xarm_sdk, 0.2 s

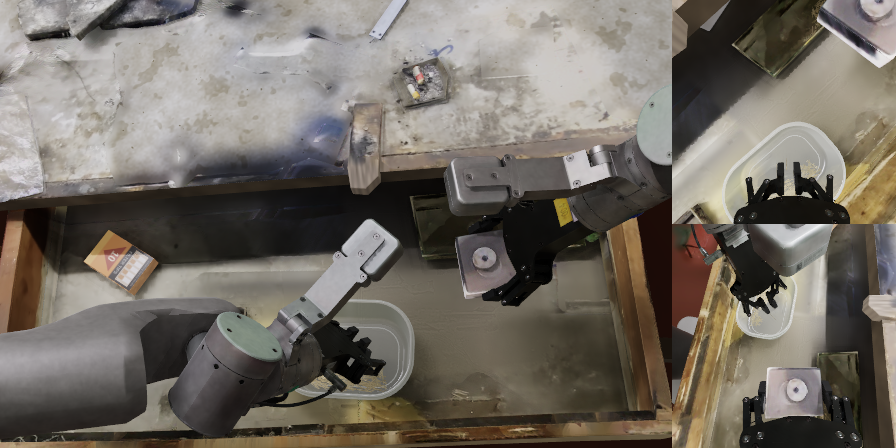R 393 -30 139, -11 59 -80, 98 18 0, 65. L 324 117 61, 33 -27 -91, -64 -77 0, 11. Camera 145 1 845, 37 17 -91, 6 -99 -16
right.set_servo_cartesian([392.9, -30.2, 139.5, -179.7, -37.0, 100.1])
right.set_gripper_position(790)
left.set_servo_cartesian([324.4, 116.8, 60.6, 179.9, -25.2, -39.5])
left.set_gripper_position(136)

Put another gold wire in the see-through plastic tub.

right.set_servo_cartesian([392.7, -30.3, 139.3, -179.7, -36.9, 100.1])
right.set_gripper_position(292)
left.set_servo_cartesian([327.1, 126.6, 101.4, 179.9, -25.9, -39.6])
left.set_gripper_position(288)
